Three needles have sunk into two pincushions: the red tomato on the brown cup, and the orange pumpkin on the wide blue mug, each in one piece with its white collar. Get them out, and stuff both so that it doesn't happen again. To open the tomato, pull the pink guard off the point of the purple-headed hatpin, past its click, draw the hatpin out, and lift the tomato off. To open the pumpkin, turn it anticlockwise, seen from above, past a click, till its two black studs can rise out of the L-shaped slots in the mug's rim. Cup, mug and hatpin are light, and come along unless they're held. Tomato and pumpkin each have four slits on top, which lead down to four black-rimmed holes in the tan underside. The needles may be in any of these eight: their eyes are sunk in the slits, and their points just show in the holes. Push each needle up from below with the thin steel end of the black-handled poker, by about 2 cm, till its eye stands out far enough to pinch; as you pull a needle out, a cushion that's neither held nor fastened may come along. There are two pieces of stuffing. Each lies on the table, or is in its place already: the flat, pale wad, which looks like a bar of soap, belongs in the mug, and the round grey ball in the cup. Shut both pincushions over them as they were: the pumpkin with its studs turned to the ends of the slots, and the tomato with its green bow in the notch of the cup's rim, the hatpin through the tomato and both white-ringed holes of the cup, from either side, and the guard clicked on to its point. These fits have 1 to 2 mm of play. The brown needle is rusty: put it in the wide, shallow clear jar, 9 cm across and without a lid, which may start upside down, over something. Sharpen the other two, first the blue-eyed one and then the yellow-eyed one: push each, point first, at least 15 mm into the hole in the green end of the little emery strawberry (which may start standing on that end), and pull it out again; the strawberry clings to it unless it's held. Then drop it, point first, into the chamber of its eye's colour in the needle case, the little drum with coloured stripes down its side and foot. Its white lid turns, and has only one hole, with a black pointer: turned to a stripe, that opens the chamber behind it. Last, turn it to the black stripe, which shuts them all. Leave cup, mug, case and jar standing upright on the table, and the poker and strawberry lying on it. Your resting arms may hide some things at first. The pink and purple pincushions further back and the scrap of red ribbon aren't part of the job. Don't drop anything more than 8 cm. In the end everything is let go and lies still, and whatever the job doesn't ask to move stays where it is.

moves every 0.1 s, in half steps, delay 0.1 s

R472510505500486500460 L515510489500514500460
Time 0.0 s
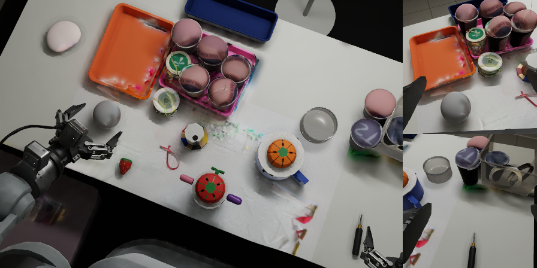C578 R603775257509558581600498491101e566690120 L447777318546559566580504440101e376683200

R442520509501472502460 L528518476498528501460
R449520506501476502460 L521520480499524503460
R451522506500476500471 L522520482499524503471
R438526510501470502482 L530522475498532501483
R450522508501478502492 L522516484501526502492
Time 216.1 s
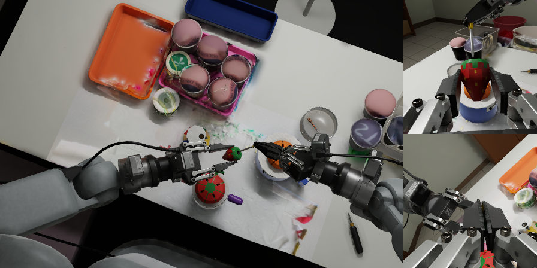C578 R528762299410518540541567562006e620697199 L520773295593526524525500403030e382703244

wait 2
R503502501
R503504501
R500504500
R495504497
R495504497
R495506497
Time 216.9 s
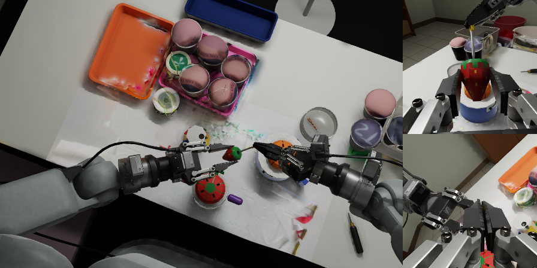C578 R528763299410518540541567562006e620697199 L520773295593526524525500403030e382703244

R494508500
R489510499
R493506498
hold
hold
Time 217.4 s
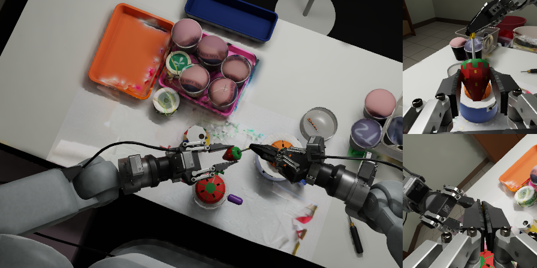C578 R526764298410518540541567562006e619698199 L520773296593526524525500403030e382703244

hold
R496504499
R493508498
R493508498
R492508501
R491512499
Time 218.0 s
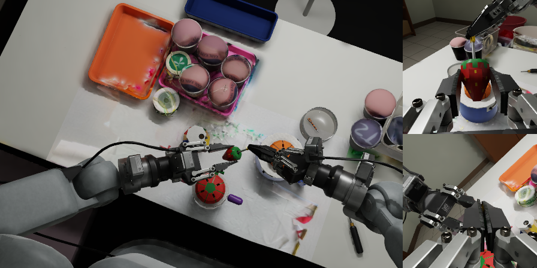C578 R525765298410518540541567562006e618699199 L520773296593527524525500403030e382703244

R491510499
R496506499
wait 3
R511492503
R523484505
R530476509
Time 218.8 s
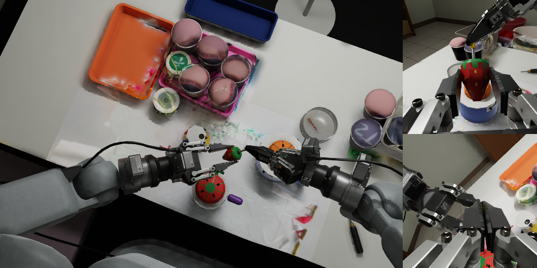C578 R524766298410518540541567562006e618700200 L520773296593526524525500403030e382703244

R532474513
R527486518506496492496
R521494520509492484496
R511500522509492484496 L476520510498498507490
R503508516506494487496 L451538518496496514490
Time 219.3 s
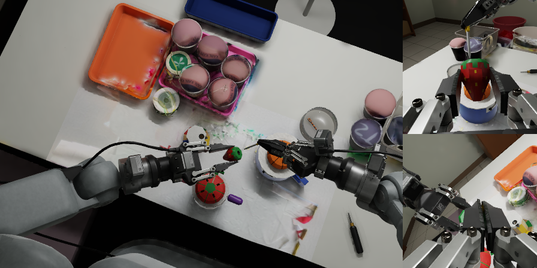C578 R531763301410523538544561566006e620696201 L519774296593527524525500403030e382703244

R499512511506494487496 L440546522493496517490
R500506506504496492496 L464528512495498510490
R494510508504496492496 L464528512497498511490
R488520508505494490496 L452538514494496515490
R487522511506492487496 L439546520494494519490
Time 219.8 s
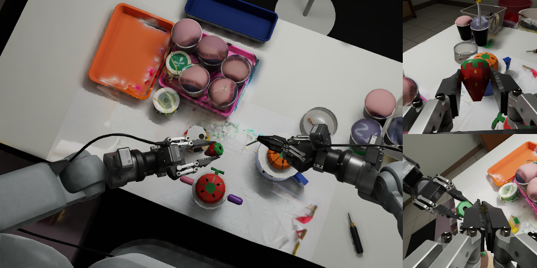C578 R530767303411531535546554571006e620696204 L509782300589538525528499404030e379699245

R494512508506496492496 L462530513497498511490
R492512507506496492496 L464528512497498509490
R487522504505494490496 L453538516494496515490
R482522508507492489496 L442546521494494519490
R491512505504496492496 L465526514497498509490
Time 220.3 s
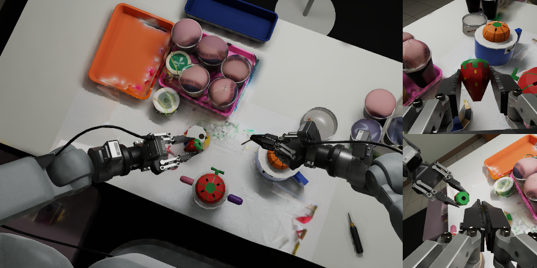C578 R527773304413537532547545576006e619697208 L497792303582551526531498405030e376695247

R491512505504496492496 L465526514497498509490
R487520504506494487496e491512509 L452538520494496515490
R482522508508492487496e487514513 L442546523496494518490e497498497
R487508506504496494496 L465526516497496511490e500502494
R489510506504496494496 L466528511495498510490
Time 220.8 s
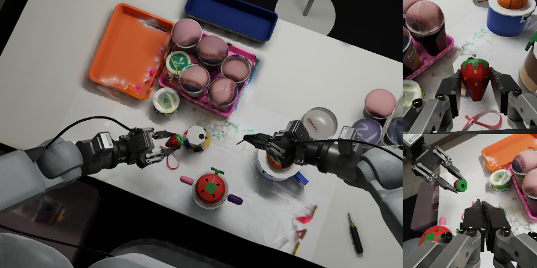C578 R524778305415544530547537580005e617699211 L486800307575560526534499406030e375693248

R490518508505494490496 L454540515494498515490
R482522508506492487496 L442548523496494518490
R489512506504496492496 L466528513497496509490
R486518503505494490496 L466530511497498509490
R480532504509492482496 L454540515494498515490
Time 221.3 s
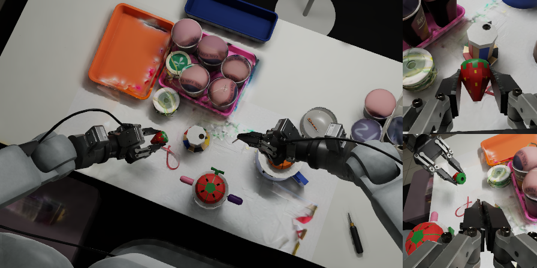C578 R521783307418550528546529584005e615700215 L476809311567570526537499407030e376694248

R471534508510490480496 L445550518494496519490
R480518503505492490496 L468530513497496509490
R480518504505492490496 L473534509497498509490
R484528508508492485496 L469544508494498513490
R477524506508492485496 L468544511494496513490
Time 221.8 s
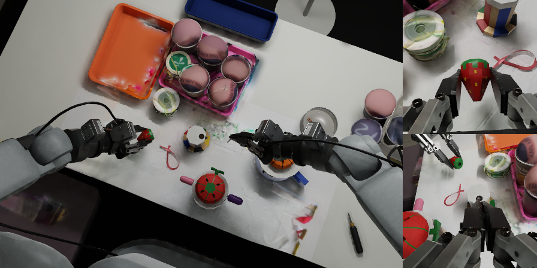C578 R517791308424560526543516589005e612701219 L466819314558578524539500408030e377695250

R482522504506492487496 L473534509497496509490
R490510501504496494496 L484520503498498507490
R491512503504496492496e491510503 L494514500
R490516501503494491496 L501512502
R482512504504496494496 L500514500
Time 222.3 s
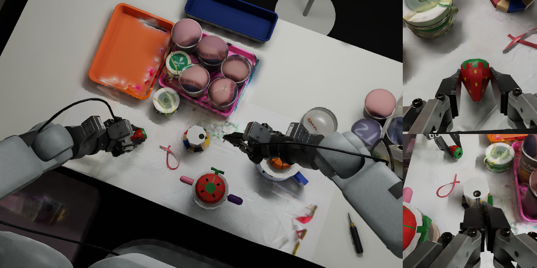C578 R513797309429566525539507592005e610703223 L461825316552582524541500409030e379698251

R491512505504498492496 L499510498
R492512501502496493496 L499508498
R489508499503496495496 L501508497
R492508503503496495496 L501510497
R492512501503496495496 L501510497
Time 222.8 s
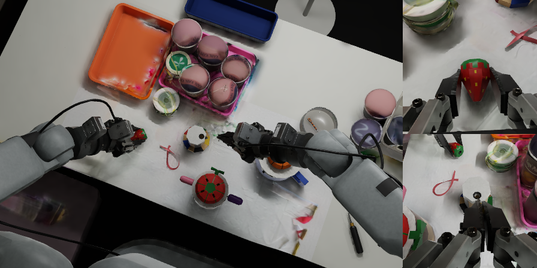C578 R511800309432569525537502593005e608704225 L461827316552582524542500409030e380699251

R492506503 L499506498
hold
hold
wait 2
L502502499500500500522
L500502500500500500522
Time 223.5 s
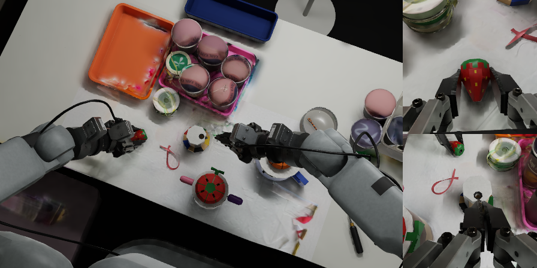C578 R509801310433570525536501593005e607705226 L461828316552582524541500409031e381700251

L499500498500500500519
L500500500500500500506
hold
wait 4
R482502508
R463502515
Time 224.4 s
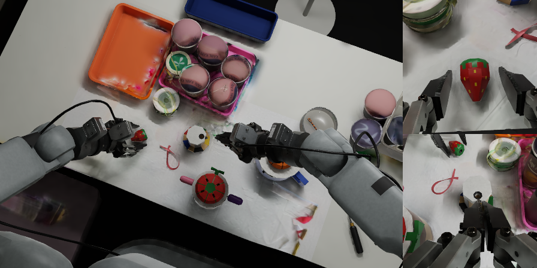C578 R509801310433570525536501593005e606705227 L461829316552582524541500409051e381700251

R451502516 L496478495501502497500
R455506517 L491458492501504496500
R473516509 L514454491504512486517
R490522501 L547460489507518477517
R504526499 L559478487506520475512
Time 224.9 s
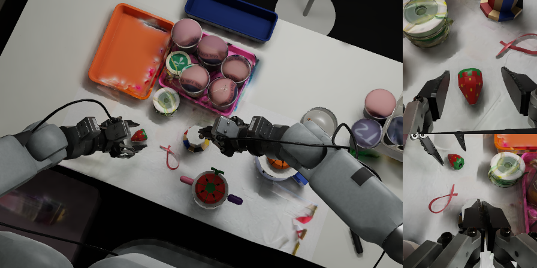C578 R499802313433570525535501594005e600708231 L464821314560577522535499406061e378697251

R502520499 L565490491506520475500
R502512499 L538498500504510486500
R499516498 L530504503503510491500
R497520499 L540502499504514486500
R499524496 L544502500503512484500
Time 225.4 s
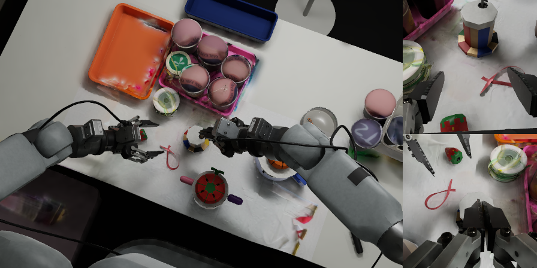C578 R500806314433570525536501593006e599709232 L475818312573566516522498403068e383702252

R501516497 L520504502502506493500
R502512499 L514506504503504495500
R500510500 L520504502504506492500
R499512498 L522506501501506491500
R499510496 L515506501500504494500
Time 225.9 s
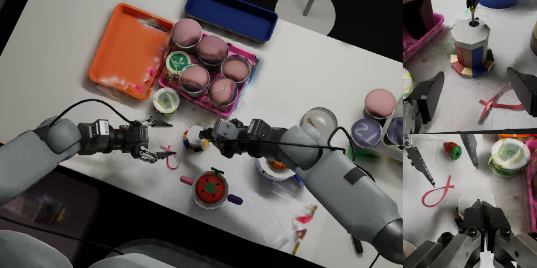C578 R500809314433570525536501593006e597710232 L484819312581557511514499401068e389708254

R499510496 L512504504501502496500
R499508498 L513504502503504495500
R499508498 L513504502503504495500
R499508498e494510494 L511504501501504496500
R499508496e495508491 L506502500
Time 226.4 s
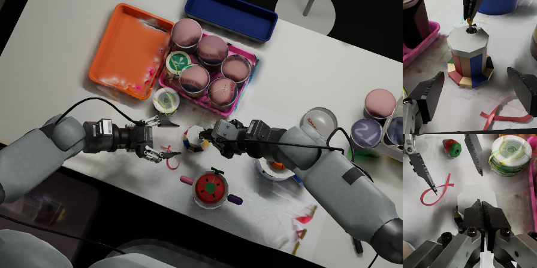C578 R500811314433570525535501594006e596711232 L488820312584553508510500400068e393712255

L503502503e508508491
Le503506491
hold
L496500501
hold
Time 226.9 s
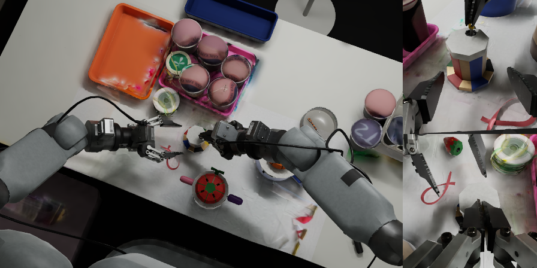C578 R500812313433570525535501593006e595712232 L489820312585552507509500400068e395714255

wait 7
R501500502499500498515
R501500502499500498515
R500498500502500499512
hold
hold
hold
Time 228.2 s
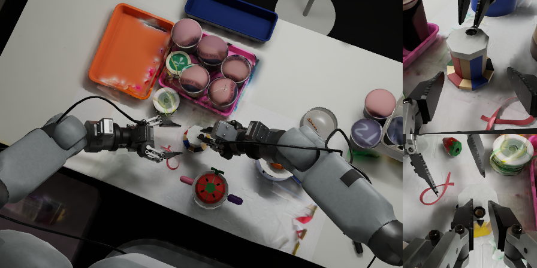C578 R500812314434570525536500593019e596712232 L489820312585552508509500400068e395713254

hold
R511484496499498498500
R518468492499496496500
R518468496496488487540
R508476499494480481540
R503480508495478478540
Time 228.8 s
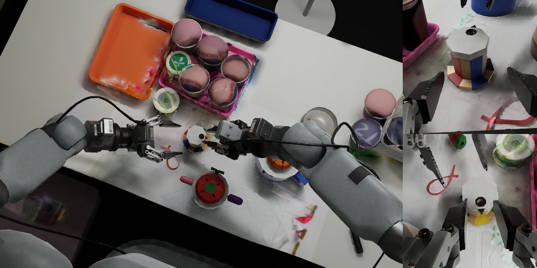C578 R503808312437575519530501595040e599708233 L489820312585552508509500400068e395713254

R506486506494478477521
R503492503497486486510
R502496506
R503504497
hold
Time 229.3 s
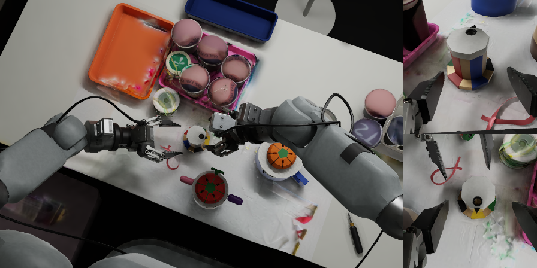C578 R504805313445583510519500598070e597703242 L489820312585552508509500400068e395714254

hold
R492518501 L514512504
R482530504 L524522509
R479528501 L528520508
R484524503 L520516504
R489520504 L517514501
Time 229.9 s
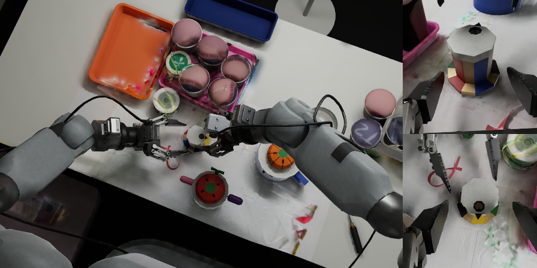C578 R501810313445583510519500598070e594705243 L492823313585552508510500400068e399716256

R487518500 L519512500
R490516501 L517508501
R490514501 L515508501
R490512501 L513508500
R490512501 L513508500
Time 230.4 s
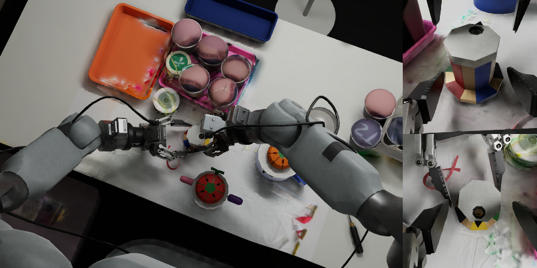C578 R499814314445583510519500598070e590707244 L496825314585552508509500400068e402718256

R490512501 L513508500
R494508500 L511504501e513510494
R497502499500500500460 L506502500500500500460e508508493
R498500501500500500460 L503500501500500500460
R498500501500500500460 L501502497500500500460
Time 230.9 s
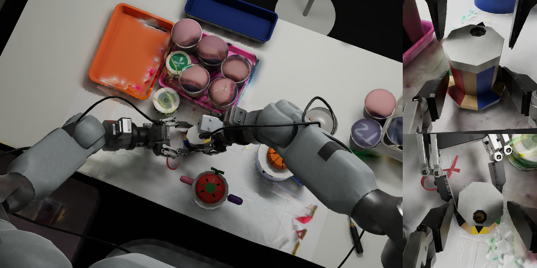C578 R497816314445583510519500598054e588708245 L498827314585552508510500400052e404720256

R498500501500500500460 L501502497500500500460
R498500501500500500460 L501500497500500500460
R498500501500500500460 L501500497500500500460
hold
hold
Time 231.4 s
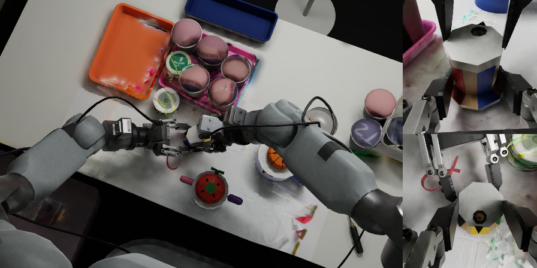C578 R497816314445583510519500598049e588709244 L498827314585552508510500400047e404720255

L503500497
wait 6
R500500500500516500490 L501500497500492500490
R500500500500534500490 L501500497500482500490
R497498497501538502490 L502500493499478498490
R498498494501538502490 L501500491499478498490
R499500496500538500490 L501500491497478499490
R498500494498538501490 L503500491497478499490
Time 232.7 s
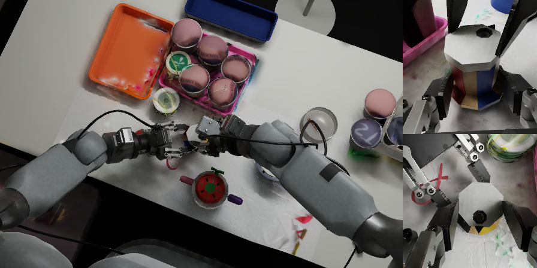C578 R497816315451583526547500588048e590714234 L497827315582552523527501404047e401720248

R499500496499538503490 L504500492498478501490
R501500496501538502490 L503500491500480500490
R501500496500538500490 L503500491499480498490
R501500496498540501490 L503502491497478499490
R501500497499524503490 L504502492497488499490
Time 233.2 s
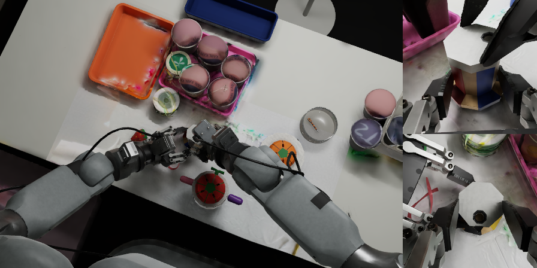C578 R497816315463583542574499567048e587722221 L497827315575552540546501411047e400721240

R499500496499506503490e502500499 L503500491
Re509492509 L502500493
L502502493
L502502493
L503502495
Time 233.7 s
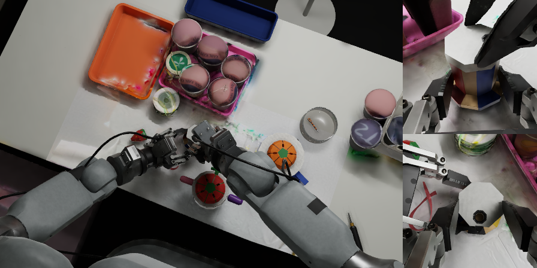C578 R498816315465583543578500562048e585724219 L497827315574552542549500413047e400721238

L503500495
L503502495
L503502495
L503502495
L503502495
L503502495
L503502495
R500500500500500500522 L503500495500500500515
R500500500500500500522 L503500495500500500515
R500500500502500499519 L501500496500500500513
R501498502502500499506 L494500506
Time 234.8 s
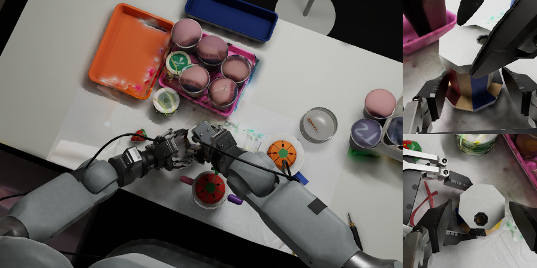C578 R497816314465583543578501562064e585724219 L499827314575552541548500413057e400721237

L492500509
L492500509
R503500503 L492500509
R509480497 L485490505
R515462489 L477478499
R523444486506492506500 L477474495
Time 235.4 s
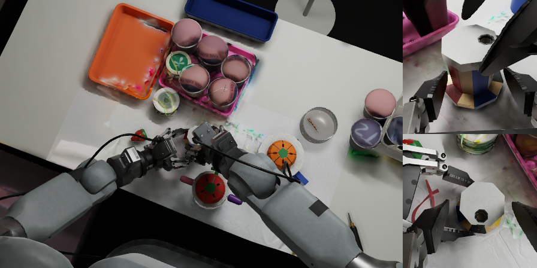C578 R498814313465583543578500562069e588723218 L497826313575552541548500413060e399720237

R528436484512484511500e578452489 L483476493
R539448489511486507500e574450494 L486480496
R539442483511484509500 L456462496
R547432476515480514500 L424440494
R566432476511486507500 L406432496
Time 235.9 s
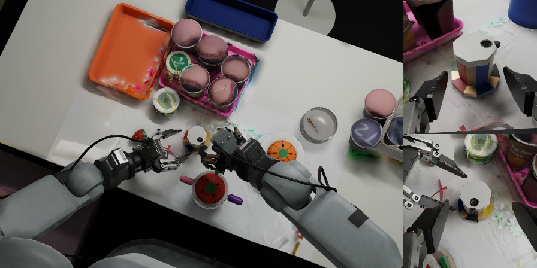C578 R506799308452575545569502572069e603713213 L489818311574552542549500413060e391713235

R565432479507492502500 L411432494
R528452491505496503500 L448460496
R509480501 L485488499
R496494501 L504496499
hold
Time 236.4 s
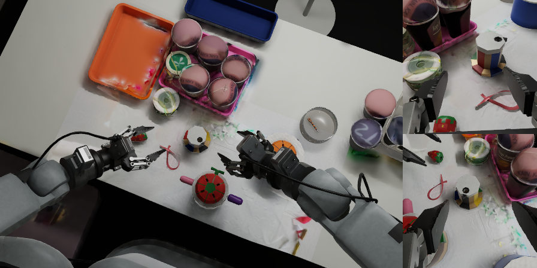C578 R516790304448572545565500576069e614703207 L475808311574552542549500413060e379701235

hold
hold
hold
hold
hold
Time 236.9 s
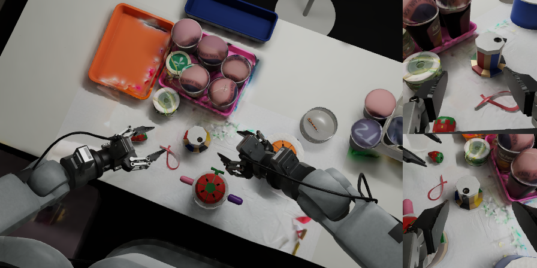C578 R516789304447572545565500576069e614703207 L475808311574552542549500413060e379701235

hold
hold
hold
hold
hold
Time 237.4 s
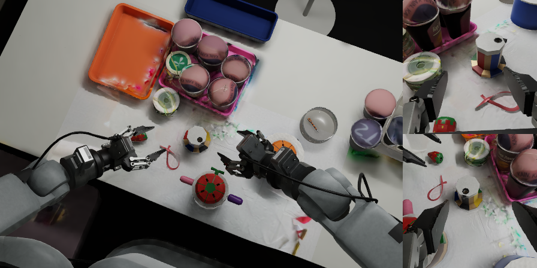C578 R516789304447572545565500576069e614703207 L475808311574552542549500413060e379701235

hold
hold
hold
hold
hold
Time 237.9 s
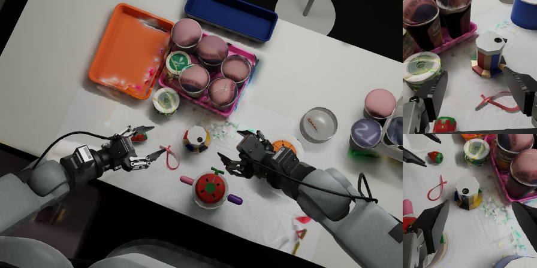C578 R516789304447572545565500576069e614703207 L475808311574552542549500413060e379701235

done
